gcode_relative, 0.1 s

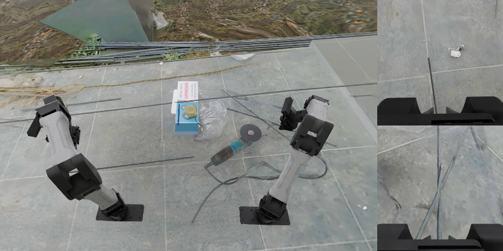R 452 -478 15, 32 56 -77, 90 -42 7, 30. L 221 484 190, 0 42 -91, 100 1 0, 22. Camera -198 -22 946, 57 4 -82, 3 -100 -3

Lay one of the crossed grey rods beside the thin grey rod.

T1 G91 G1 X-0.5 Y-0.3 Z0.3 A-0.3 B0.2 C0.1 S0.0
T2 G91 G1 X0.0 Y0.0 Z0.0 A0.0 B0.0 C0.0 S21.7
